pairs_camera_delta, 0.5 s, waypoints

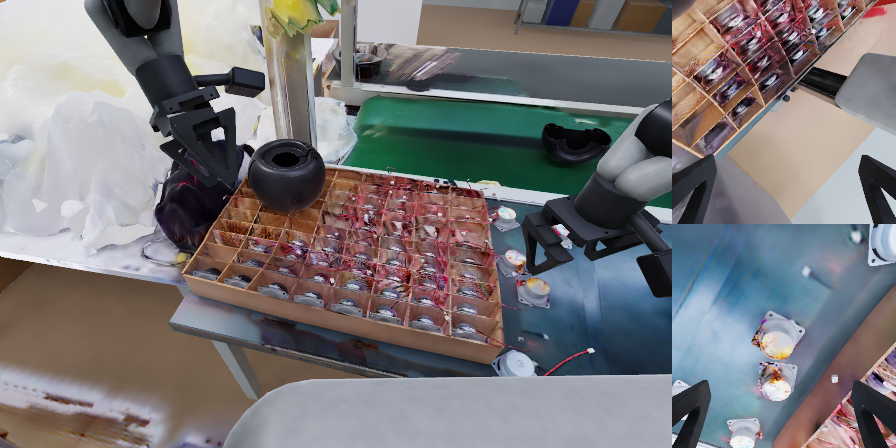R 307 48 447, 2 69 73, -97 19 -16, 89. L -148 -61 416, 38 87 31, 55 6 -83, 89. Base. Camera 459, -1 -70 -72

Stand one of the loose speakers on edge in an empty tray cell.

R: position x=+1 y=+0 z=+0 rotation rx=+0.4 ry=+0.3 rz=-0.3 | L: position x=+0 y=+0 z=+0 rotation rx=+0.3 ry=+0.7 rz=+0.2 | base forward=+21 left=+8 turn_left=-0.4
